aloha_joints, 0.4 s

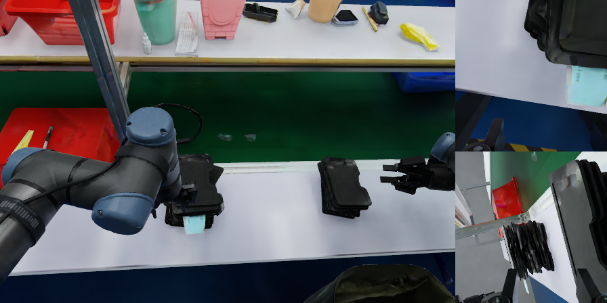R joints -129 -122 -92 -111 153 -48, 459 -543 161, 26 93 -27, -25 -21 -95, 43. L joints -104 -74 -119 -77 90 -26, 319 87 226, 0 0 -100, 20 -98 0, 63. Camera 1 4 904, 59 -8 -81, -5 -100 6
[-1.812, -1.290, -2.079, -1.346, 1.573, -0.462, 0.72, -2.250, -2.126, -1.605, -1.931, 2.665, -0.842, 0.49]

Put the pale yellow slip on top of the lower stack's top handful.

[-1.812, -1.290, -2.079, -1.346, 1.573, -0.462, 0.71, -2.265, -2.141, -1.599, -1.948, 2.655, -0.871, 0.49]
